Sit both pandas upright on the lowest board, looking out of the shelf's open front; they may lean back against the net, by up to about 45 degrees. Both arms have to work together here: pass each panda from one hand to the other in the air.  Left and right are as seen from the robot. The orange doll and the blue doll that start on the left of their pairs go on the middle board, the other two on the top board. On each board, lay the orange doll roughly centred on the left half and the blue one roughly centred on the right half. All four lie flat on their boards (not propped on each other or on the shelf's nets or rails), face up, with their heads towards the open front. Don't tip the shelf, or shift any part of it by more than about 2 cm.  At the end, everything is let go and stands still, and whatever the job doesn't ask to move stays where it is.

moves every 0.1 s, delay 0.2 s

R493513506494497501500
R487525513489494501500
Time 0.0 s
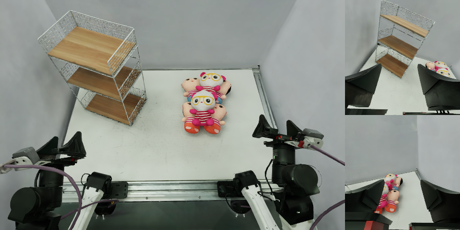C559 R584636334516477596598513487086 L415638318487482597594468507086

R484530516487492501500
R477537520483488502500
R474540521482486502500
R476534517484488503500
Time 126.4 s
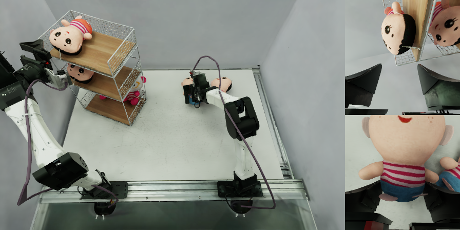C559 R531733421484577562597501523086 L387621391530521593486597482085

R505508493496501498500 L501504495
R505508493496501498500 L501504495
R505507493496501498500 L501504495
R505506493497501498500 L501503495
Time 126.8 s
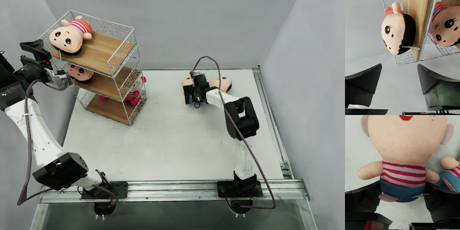C559 R531734421485577562597501523086 L387621391530521593486597482085

R505506493497501498500 L501502496
R505506494497501498500 L501501498
R504505494497501498500
R504504494497501498500
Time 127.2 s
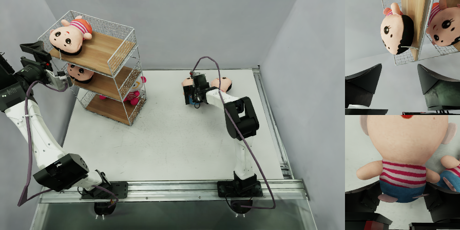C559 R531734421485577562597501523086 L387622389529522593486597481085

R504504495497500499500
R503504495
R503503495
R503503496
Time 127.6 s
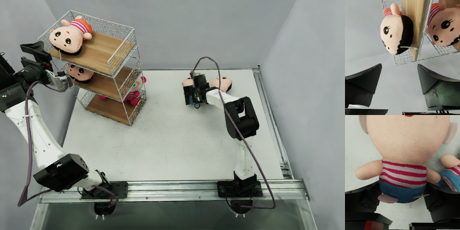C559 R532735420485578561597500523086 L387622389529522593487597481085

R503503496
R503503496
R502502496
R503502496
R502502496
R502502497
R502502497
R502501497499500499460
R502501497499500499460
R502501497499500499460
R502501497499500499460
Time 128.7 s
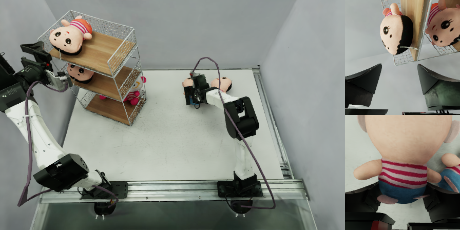C559 R532735420486578560597500523079 L387622389529522593487597481085

R502501497499500499460
R502501497499500500460
R503492494498500499490 L510504493499500500500
R504484491 L521509486497500500500
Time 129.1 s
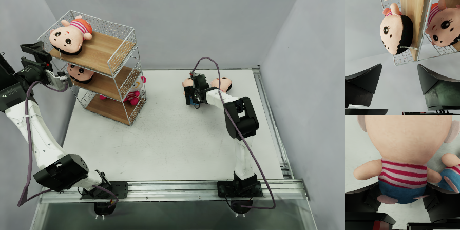C559 R532735420486578560597500523079 L387622389529522593487597481085

R504470485497498499490 L529512481495500501500
R504457479496496499490 L532509479495499502500
R502456480496496499490 L524508486496499502500
R495447484500488501490 L519515487494497502500
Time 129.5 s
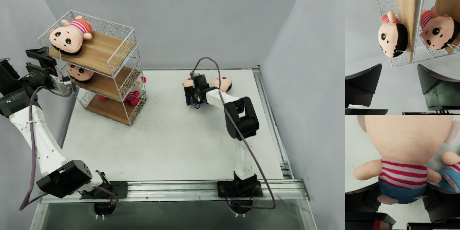C559 R533735417487581557597499523079 L395624384531525592486597479085

R486439490505480504490 L518520488493497502500
R480438492508474506490 L522523486492497502500
R476437494510472508490 L527521482493498503500
R475443494510471508490 L527518481494499504500
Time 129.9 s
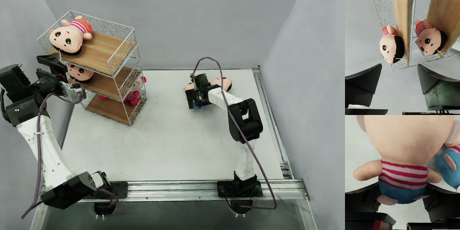C559 R534730408485587547594499533079 L403629379531529590485595474085

R476452491509471508490 L526518481494499504500
R477459488508470508490 L524521483494499504500
R476462486508470509490 L524523484493500504500
R476462485508470510490 L523524484493500503500
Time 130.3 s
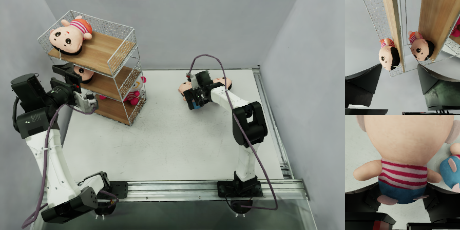C559 R530724404471586543585502553079 L415632371533534588480594472085

R476461485508470511490 L523522484494501503500
R475461485509470512490 L523524485495502503500
R475461484509470512490 L523524485495503503500
R476462482509470513490 L522524485495503503500
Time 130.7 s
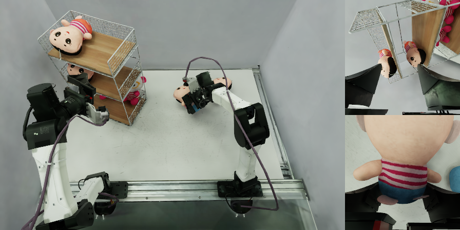C559 R527723399460585533572507569079 L424638365537538585475592469085

R475463481509470513490 L522524485495504503500
R475464479509470514490 L521525486496505502500
R474464479509471515490 L521526486496505502500
R473464477510471516490 L521527486496506502500
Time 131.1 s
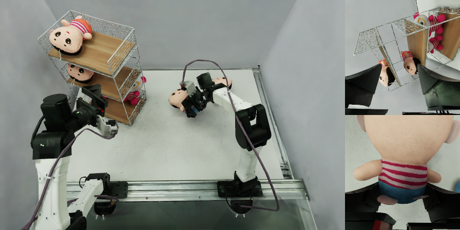C559 R524722393449583522554511584079 L434645359544542579469590469085

R472464476510470516490 L522526486497507502500
R472464474510470517490 L521526487497508502500
R472463474510470517490 L520526487498508502500
R473465472509471518490 L520525487498509501500
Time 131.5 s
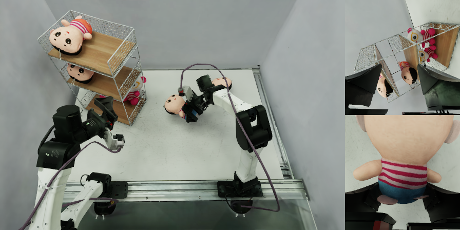C559 R519721385439579508530514594079 L444655350553546571462588471085

R473465471509472519490 L520527487498509501500
R472466469509472520490 L518526488499509500500
R472466468509472520490 L518525487500509500500
R471465467509472521490 L518523487500509499500
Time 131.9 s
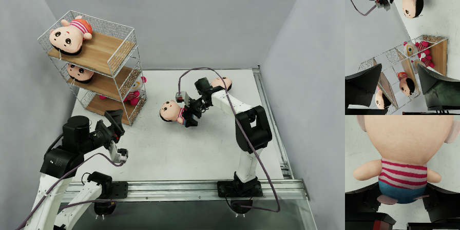C559 R515720377432573494507514599079 L451665343561550561457586473085

R471465466509473521490 L520522487500510499500
R471466464508473522490 L520522488501510498500
R472466462508474522490 L521522489501510497500
R477466473507480520490 L514513496501506497500
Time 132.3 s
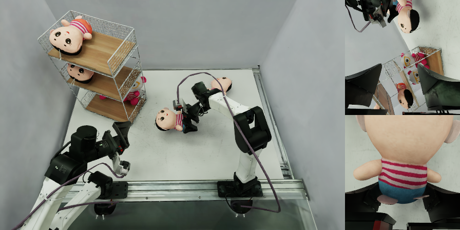C559 R510720368429567480483512598079 L457675336569551551453585478085

R479466473507481520490 L514508501502504496500
R479465475507482521490 L515505505503502495500
R480466476506484520490 L515505505503502495500
R481468478504486518490 L514505505502502496500
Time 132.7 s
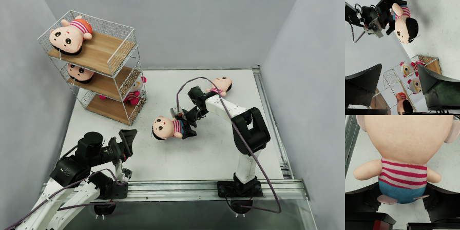C559 R506719360428562469466507594079 L461682334574551545452586481085

R483468483504489516490 L511502507501500498500
R485468486503492515490 L509503508
R486469488502493514490 L509504507500499499500
R486470488502494514490 L508505507499499500500
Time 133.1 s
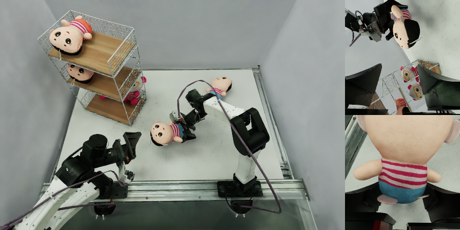C559 R504719356428559463457504590079 L464685333576549542453587484085

R487470489502494514490 L507504508
R487471489502495513490 L507504508
R487470490502495513490 L508506507499498501500
R487470491501496513490 L506504507
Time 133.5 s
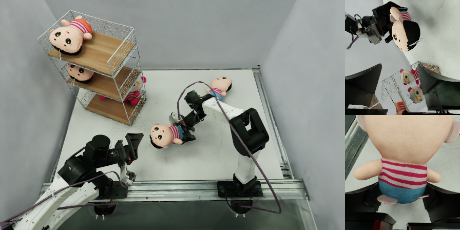C559 R503719353429558460453503588079 L466687332577550540452586484085

R488469493502496513490 L504500508
R489469494501497513490 L503499509500497499500
R489469495501497512490 L503498508500497499500
R489469495501497512490 L503498508500497499500
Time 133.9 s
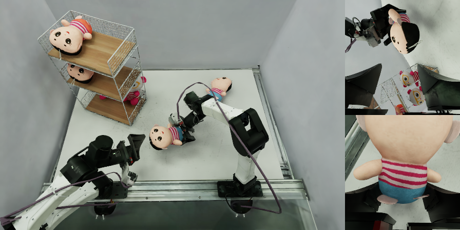C559 R503719352429558459451502587079 L467689332577552538451585484085

R489469495501498512490 L502498507
R489469496501498512490 L502498507
R489469496501498512490 L502498507
R489469495501498512490 L502498507
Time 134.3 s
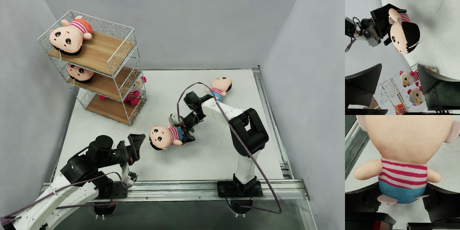C559 R503719352429558459451502587079 L467689332577551538451586484085

R489469495501498512490 L502498507
R489469496501498512490 L502498507
R489469495501498512490 L502498505
R489469495501498512490 L501498503
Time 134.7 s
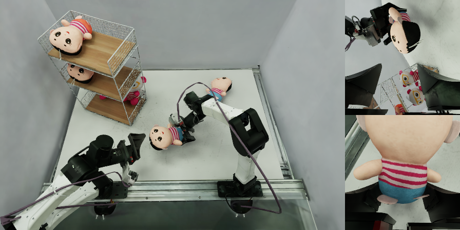C559 R503719352429558459451502587079 L467689333576551539451586483085

R489469495501498512490 L500498501
R489469495501498512490
R489469495501498512490
R490471495501498511490
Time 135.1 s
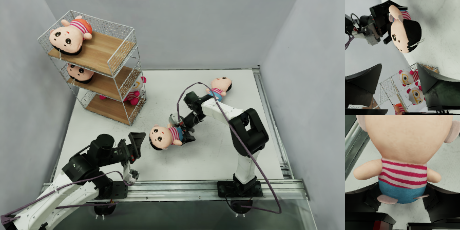C559 R503719352429557459451502587079 L467689334576551540452586482085

R492479496500498509490
R494488497499498506490
R495495499498499504490
R496496500498499503490
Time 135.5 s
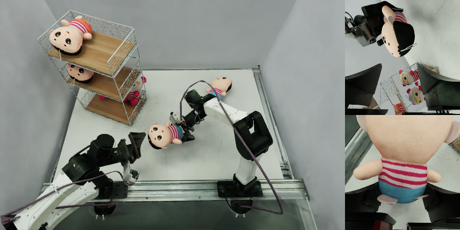C559 R501713351426553459450496587079 L467689334576551540452586482085

R496496500498499503490
R496496501499499503490
R495496501499499503490
R495496502499500503490
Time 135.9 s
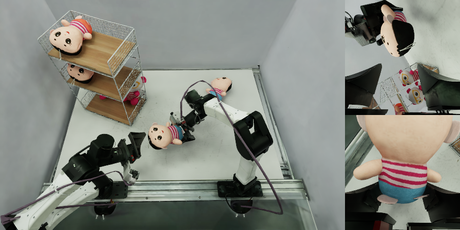C559 R501713351426553459450497586079 L467689334576551540452586482086

R495496502499500503490
R495496502499500503490 L512505506500500498500
R495496502499500503490 L523510511499500497500
R495496502499500503490 L523511512
R496497502499500503490 L523512514
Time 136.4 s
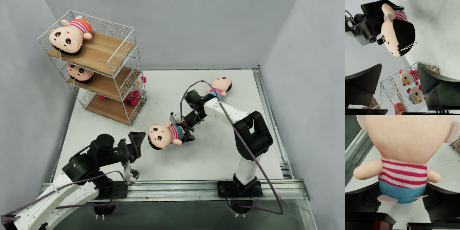C559 R501713351426552459450497586079 L469689335577550540453586483085

R496497503 L520506515501498497500
R497498503 L520504514502498497500
R497499504 L515504510502499498500
R498500504 L513503509
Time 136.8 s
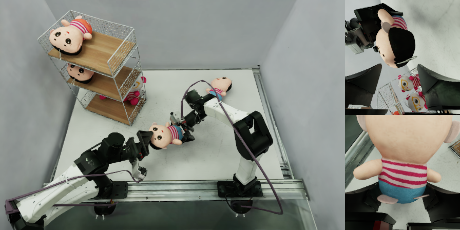C559 R501712350425551458450497586079 L475694338577551539452586481085

R498500504 L510502508502499498500
R498500504 L510503507
R498500504 L509504506
R498500504 L509504505
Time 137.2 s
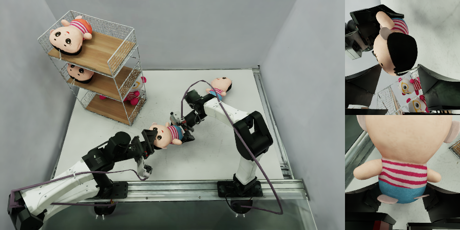C559 R501712350425550458450497586079 L479695340577550539453586481085

R498500504 L509505505
R498500504 L508505505
R498500503 L506505504
R499502502 L503506502
